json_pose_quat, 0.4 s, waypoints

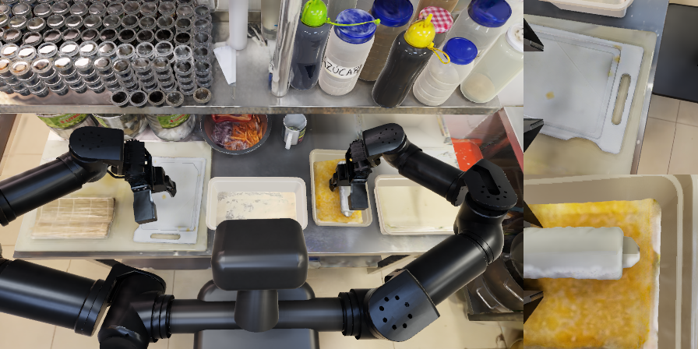R 399 -291 52, 0 0 -100, 3 100 0, 55. L 330 278 174, 0 0 -100, -18 98 0, 66. Camera -16 3 1067, 41 -2 -91, -1 -100 2
{"right": {"position": [0.399, -0.291, 0.052], "rotation": [0.002, 0.015, 1.000, -0.001], "gripper": 0.055}, "left": {"position": [0.330, 0.278, 0.174], "rotation": [0.000, -0.088, 0.996, -0.001], "gripper": 0.066}}

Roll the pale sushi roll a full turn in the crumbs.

{"right": {"position": [0.397, -0.268, 0.067], "rotation": [0.000, 0.017, 1.000, 0.000], "gripper": 0.056}, "left": {"position": [0.330, 0.278, 0.173], "rotation": [0.000, -0.087, 0.996, -0.001], "gripper": 0.067}}
